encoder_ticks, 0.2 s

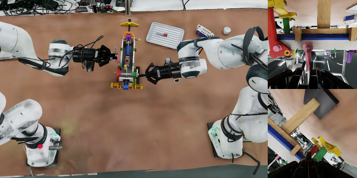R joints 80 4 -36 -149 128 127 -20, 302 -52 196, 8 94 -34, -73 -18 -66, 0. L joints 37 22 -63 -140 -96 115 -25, 377 91 286, -10 -99 0, 99 -10 0, 14. Camera -271 20 1221, 43 -2 -90, -4 -100 0
2958,2092,1644,348,3500,3495,1816,0,2469,2293,1333,455,952,3352,1763,14

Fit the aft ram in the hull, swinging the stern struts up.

2962,2109,1649,359,3513,3491,1816,0,2469,2293,1333,455,950,3353,1763,0
